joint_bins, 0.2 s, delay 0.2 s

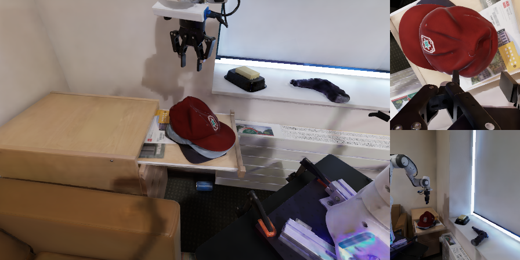R joints -9 11 18 -119 -5 129 71, 568 81 262, 0 -1 -100, 88 48 -1, 56. Camera 65 408 489, 63 -45 -63, -54 -84 6

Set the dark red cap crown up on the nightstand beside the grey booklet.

128 128 128 128 128 128 128 158
